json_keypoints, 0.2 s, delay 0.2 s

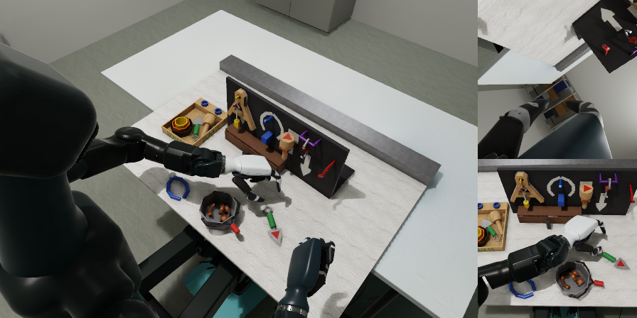R 380 -352 255, 89 -8 -46, 34 78 52, 21, tips -6 71 199, 0 111 197, -12 80 139, -35 88 135, -57 99 133. L 499 -121 102, -11 -67 -73, 93 -34 17, 46, tips -17 72 180, -7 171 173, 5 111 123, 28 117 119, 51 127 115. Camera 28 -422 942, 47 43 -77, 67 -74 0
{"right": {"points": [273.3, -342.1, 309.6, 372.7, -367.9, 244.3, 386.7, -335.5, 265.8], "thumb": [-6.5, 71.4, 199.5], "index": [0.1, 111.4, 196.6], "middle": [-12.1, 80.2, 138.6], "ring": [-34.9, 88.4, 134.7], "little": [-57.3, 99.3, 133.3]}, "left": {"points": [512.4, -39.7, 189.7, 530.2, -131.7, 107.7, 468.6, -109.4, 96.2], "thumb": [-16.9, 72.0, 179.9], "index": [-7.4, 170.7, 173.0], "middle": [4.9, 110.8, 123.1], "ring": [28.0, 117.2, 118.8], "little": [51.2, 127.4, 115.0]}}

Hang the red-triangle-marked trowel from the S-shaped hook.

{"right": {"points": [274.5, -342.0, 312.5, 373.5, -369.5, 246.6, 388.8, -334.0, 270.3], "thumb": [-6.6, 72.2, 199.3], "index": [0.0, 110.5, 196.3]}, "left": {"points": [498.2, -96.0, 192.2, 507.5, -161.9, 87.3, 452.6, -130.0, 81.8], "thumb": [-17.0, 71.2, 179.5], "index": [-7.4, 171.4, 172.9]}}
